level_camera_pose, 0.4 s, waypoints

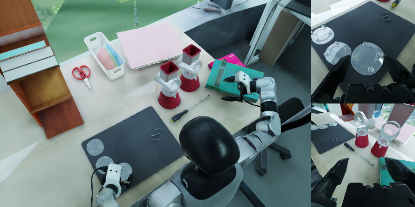R 291 865 614, -86 46 24, 22 -9 97, 84. L -136 975 291, 20 62 76, 97 -3 -22, 75. Camera 1017, 0 85 53, 100 0 0
R573716403414546524522491597084 L466744323520562576597497478075

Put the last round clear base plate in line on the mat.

L457748312511559580599500486034
